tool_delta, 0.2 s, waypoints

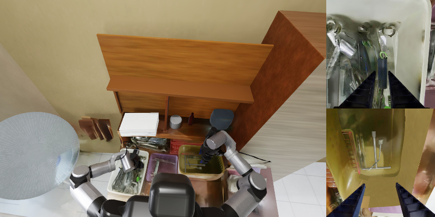R 280 1097 435, -9 100 1, -6 1 -100, 59. L -165 1258 425, 17 96 23, 98 -15 -13, 27. Camera 1303, 1 78 62, 100 -2 0

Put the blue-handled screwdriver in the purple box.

R500500500500500500501 L499503501501500501473
